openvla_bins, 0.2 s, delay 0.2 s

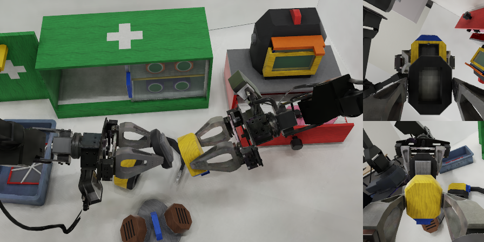R 24 57 706, -93 36 12, -7 -49 87, 56. L -44 50 695, 99 6 12, -8 -49 87, 53. Camera 826, 0 -55 -83

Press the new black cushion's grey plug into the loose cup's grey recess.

128 128 128 128 128 128 54 131 131 130 128 129 128 46
